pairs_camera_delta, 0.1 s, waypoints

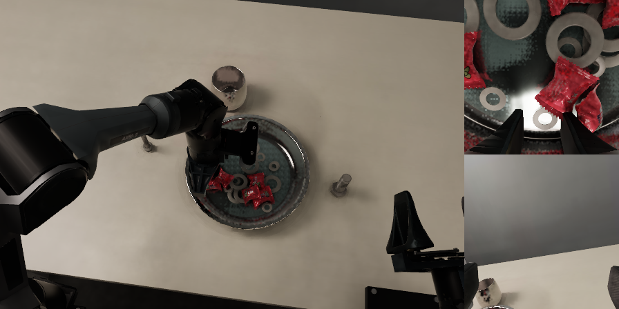R 261 62 514, -7 -92 38, 95 6 31, 100. L -45 25 788, 0 42 91, -12 90 -42, 29. Camera 741, 0 -42 -91

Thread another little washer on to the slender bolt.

R: position x=+0 y=+0 z=+0 rotation rx=+0.1 ry=+0.1 rz=+0.0 | L: position x=+0 y=+4 z=+4 rotation rx=-0.7 ry=-0.7 rz=+0.6 grip=-16
